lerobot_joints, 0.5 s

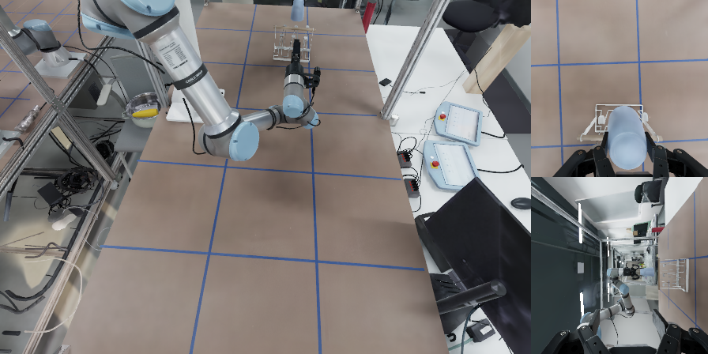R joints 41 -48 62 46 111 122, 481 -46 371, 2 98 18, 0 18 -98, 88. L joints -75 -97 -113 -77 -133 -110, 508 580 282, 1 1 -100, 100 -4 1, 62. Camera 412 -1135 1005, -2 57 -82, 100 6 1
{"right_j1.pos": 41.1, "right_j2.pos": -47.8, "right_j3.pos": 62.3, "right_j4.pos": 46.4, "right_j5.pos": 111.0, "right_j6.pos": 122.2, "right_grip.pos": 100, "left_j1.pos": -74.6, "left_j2.pos": -96.9, "left_j3.pos": -112.8, "left_j4.pos": -77.0, "left_j5.pos": -132.6, "left_j6.pos": -109.9, "left_grip.pos": 70}

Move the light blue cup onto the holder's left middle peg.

{"right_j1.pos": 41.1, "right_j2.pos": -47.8, "right_j3.pos": 62.3, "right_j4.pos": 46.4, "right_j5.pos": 111.0, "right_j6.pos": 122.2, "right_grip.pos": 100, "left_j1.pos": -68.6, "left_j2.pos": -94.4, "left_j3.pos": -106.5, "left_j4.pos": -90.7, "left_j5.pos": -130.6, "left_j6.pos": -117.4, "left_grip.pos": 24}
